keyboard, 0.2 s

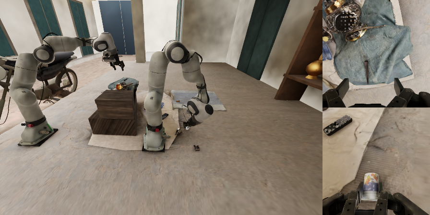R 228 714 937, -24 81 54, 96 13 24, 33. L -433 330 1376, 9 95 29, -95 0 31, 88. Camera 745, 0 49 87, 100 0 0

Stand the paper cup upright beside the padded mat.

R> d12 r13 w23 k5 l2 x32 L> x1
